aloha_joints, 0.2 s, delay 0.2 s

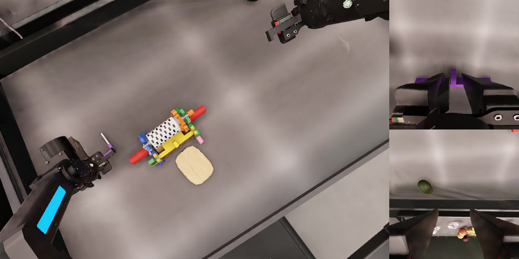R joints -7 112 66 -14 0 -1, 445 -300 328, 48 -7 -87, 10 99 -2, 46. L joints -2 173 113 -20 -2 -4, 491 244 25, 16 2 -99, -5 100 1, 28. Camera 298 22 767, 16 -11 -98, -58 -81 -1
[-0.026, 3.017, 1.979, -0.342, -0.027, -0.063, 0.34, -0.122, 1.948, 1.143, -0.245, -0.001, -0.010, 0.55]

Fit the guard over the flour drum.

[-0.026, 3.058, 2.029, -0.348, -0.025, -0.054, 0.32, -0.122, 1.948, 1.143, -0.245, -0.001, -0.010, 0.55]
